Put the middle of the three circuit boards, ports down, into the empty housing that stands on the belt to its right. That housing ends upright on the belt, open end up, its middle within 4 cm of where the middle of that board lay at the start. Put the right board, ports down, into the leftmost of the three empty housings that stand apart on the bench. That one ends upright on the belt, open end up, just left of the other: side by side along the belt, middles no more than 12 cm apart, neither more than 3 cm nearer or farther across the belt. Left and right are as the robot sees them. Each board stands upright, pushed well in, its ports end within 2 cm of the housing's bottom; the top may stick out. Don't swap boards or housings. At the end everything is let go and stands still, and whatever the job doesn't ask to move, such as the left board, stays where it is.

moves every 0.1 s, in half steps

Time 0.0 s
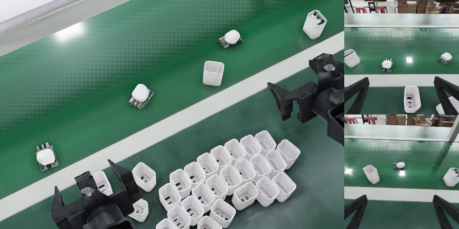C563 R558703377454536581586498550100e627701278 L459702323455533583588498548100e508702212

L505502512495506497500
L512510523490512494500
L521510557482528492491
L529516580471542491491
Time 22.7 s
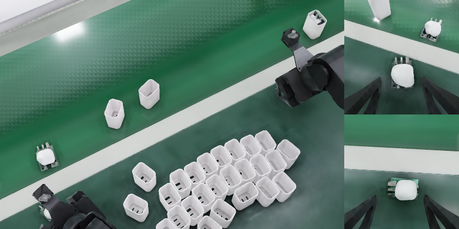C563 R564722380479593529584502554071e639683322 L444725312445570546565501576062e505702221

R507438520513450510500e569436541 L503520499
R502450526522426514500 L503514499
R513472526517428514500 L502506501
R517486523513430514500
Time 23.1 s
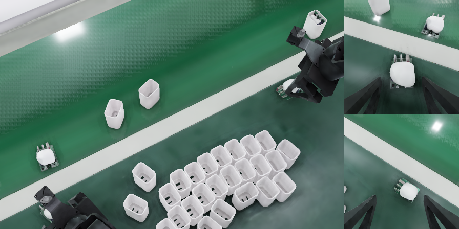C563 R563714380452585520542502591071e651670329 L444727312445570546565501576062e506702221

R519494531510432515495
R521498532506432515495
R518504538501436514495
R521508541500442512500
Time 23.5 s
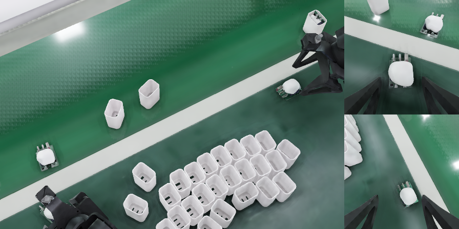C563 R567713380437577490485500599065e651659339 L444727312446570546565500576062e506702222

R513508539497454510500 Le490498497
R493506528493460512500 Le489498496
R474506513492464514500
R474502510494472510500e443442557 L497498498
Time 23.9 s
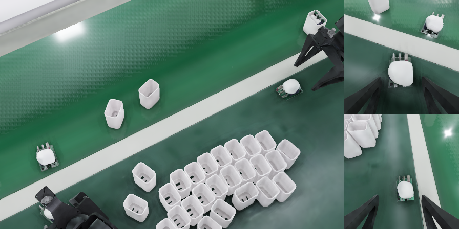C563 R569716383436570468456501590064e641654348 L444727312446571546564499577062e506702221

R485506510501482503500e461448542 L497500498
R499512511502490497500
R499508511
R493498512
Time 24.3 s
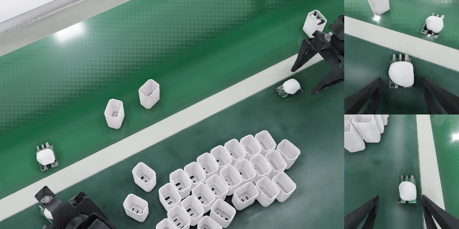C563 R569720382440571463450503587064e636648353 L444727312446570546564500576062e505702221

R485486515
R485486515
R487486516
R489490508
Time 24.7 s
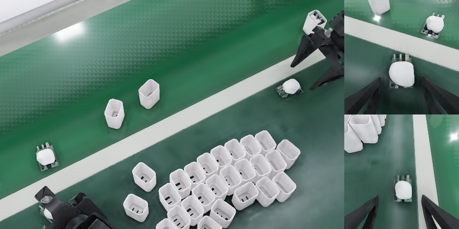C563 R569718384439571464451501587064e636647354 L444727312446570546564500577062e505702221

R492498502
R492500498
R494500499
R494498499
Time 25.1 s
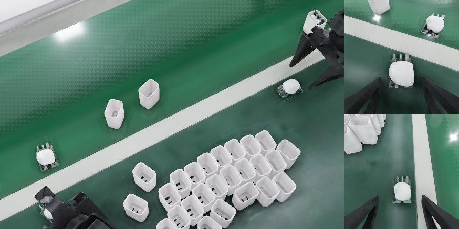C563 R568718384439571464450501587064e636648354 L444727312446570546564500577062e505702221

hold
hold
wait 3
R498508499 L500500500500498500463
R498518499500502500500 L500500500500498500463
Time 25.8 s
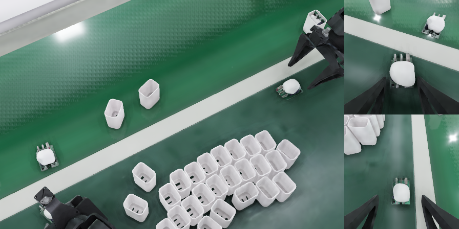C563 R567718384438570465451500587064e635648354 L444728311445570545564500577040e505702221

R501534498 L502498501500500500477
R507546495499504497500 L502498501500500500492
R512550491 L501486503500500500492
R513544489e488506500 L500472504500500500492
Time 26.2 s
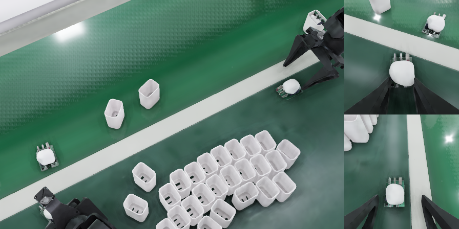C563 R565722386437570467452498588064e633649354 L444727311446571545564500577033e504702222

R515542485496500495500e490504501 L504442521497506505490
R514530487496500495500 L507414536494510510490
R510518494 L515406559484532525490
R508514493 L517410571471554539490
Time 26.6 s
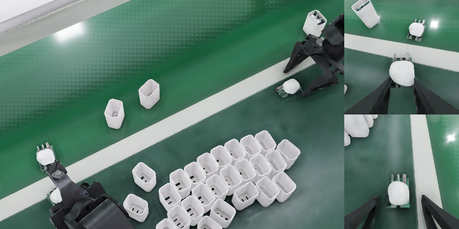C563 R566726385437570466452500588064e632649354 L449717317447573543575517564033e498701225

R508512493 L521434565463558541490
R508512493 L522446560463556541490
R508512493 L528450566462558539490
R508512493 L526454565462558539490
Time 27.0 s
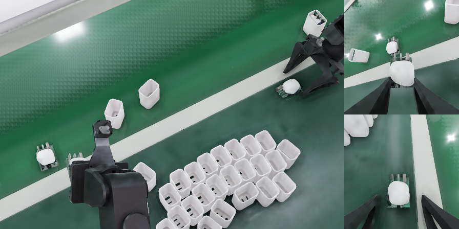C563 R566726385437570466452500588064e631649354 L456710329448572545585551517033e481694231

R507510495 L522458563463556541490
R505508496 L522466560462554540490
R505508496 L524470559460556539490
R505506496 L522470560461554538490
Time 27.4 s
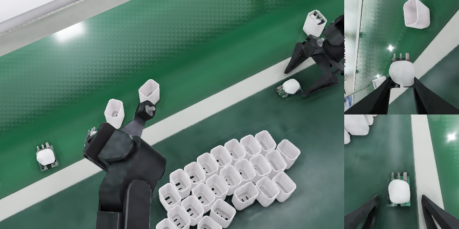C563 R567726385438571466452500588064e631649354 L463705340447572545563569465033e467685244

R503506495 L522472560461554538490e462446584
R502504497 L525476562461554538490e474446588
Re500490504 L529478562461554538490
Re499490506 L537476569462556536490
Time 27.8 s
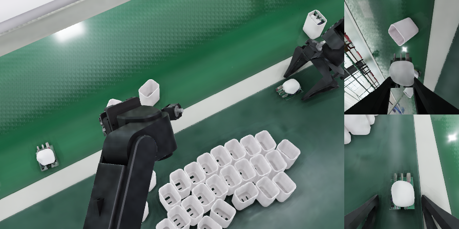C563 R567728383437570465452501588064e631649354 L469703350446571545520563425033e461673261

R504494505 L534476567462556536490
R504494509 L535480565459556537490
R502494508 L532480566460554539490
R502494508 L531478568462554540490
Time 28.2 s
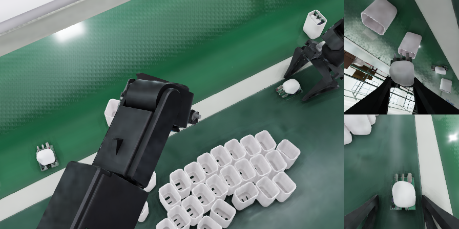C563 R567728383438570465452501588064e631649355 L477702361448573545471535411033e461655281

R501494507 L528480561465552538490
R499494506 L523482557467548539490
R499494506 L518486549472540535490
R500496504 L518486549479534530490e568390579
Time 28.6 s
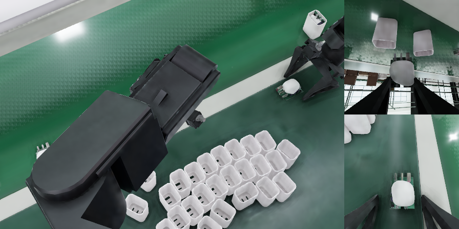C563 R567728384439571465452501588064e631649355 L483702370449574544439504421033e469634299

R499496502 L516494545492518518490e563432556
L510500544500504512490
L508510527
L502510513
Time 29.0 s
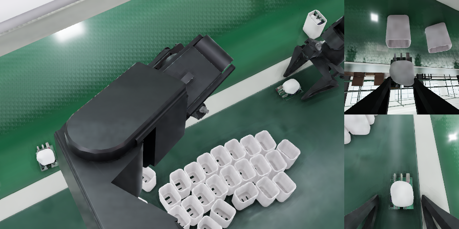C563 R567728384438571465452501588064e631649355 L486702377446571545435499424033e478626306

L499504506
L499502502
L503496504
L504498505
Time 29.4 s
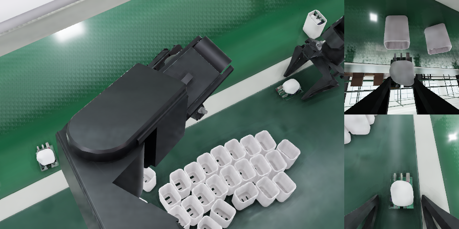C563 R567728384438571465452501588064e631649355 L485703377446571545436499424033e478627306

L504496505
L504496505
L505498503
L505498503
L505498503
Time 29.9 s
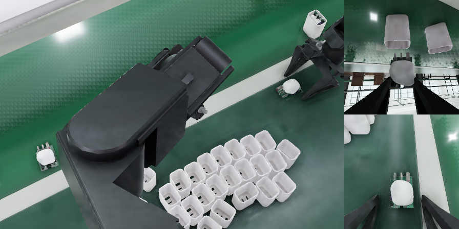C563 R567728384438571466452501588064e631649355 L485703377446571545435499424033e479627306

L503498502
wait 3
L504504500
L507510499501500498490
L511514497500500496490
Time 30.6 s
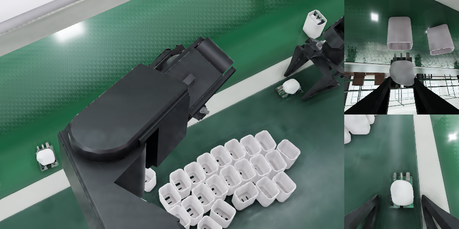C563 R567728384438571466452501588064e631649355 L486704377447571546435500424033e479628307

L505516496
L501510498
L497508501
L497510501
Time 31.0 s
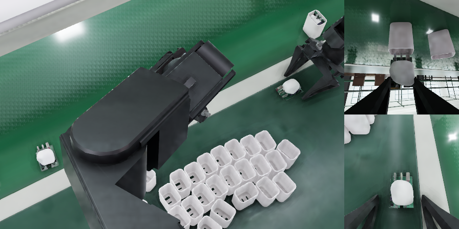C563 R567728384438571466452501588064e631649355 L487706377447572546435501424033e479629306

L498508499
L498508499
L497508498e507496504
L497506498
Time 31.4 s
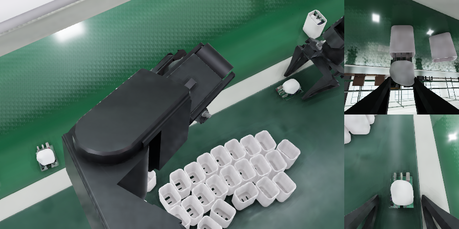C563 R567728384438571466452501588064e631649355 L487708377448572546435501424033e480629307

L495506497
L497506501
L496510503
L496512503
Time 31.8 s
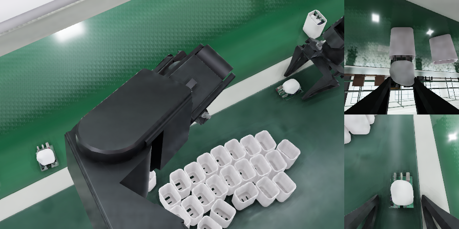C563 R567728384438571466452501588064e631649355 L487708377448572546435501424033e481629307

L493512501
L495518497
L494518499
L496514500
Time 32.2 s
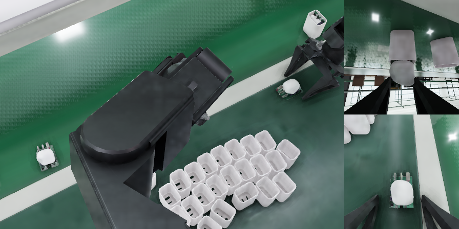C563 R567728384438571466452501588064e631649355 L487711378448571546435501424033e482631307

L496514500
L496516500
L497516498
L497516498
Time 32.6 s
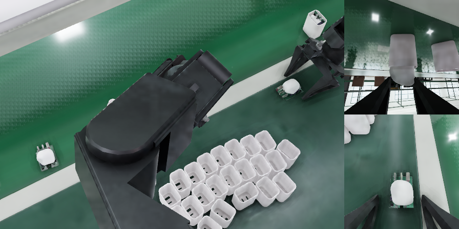C563 R567728384438571466452501588064e631649355 L487713378448571546435501424033e483632308

L497516498
L495514497
L497508498
L497504498
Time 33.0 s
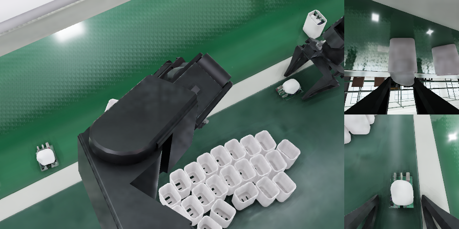C563 R567728384438571466452501588064e631649355 L486715378447571546435501424033e484633308

hold
L497502498
L497502498
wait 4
R500500500500500500461 L500502500498498499526
R500500500500500500461 L500500500500498500526
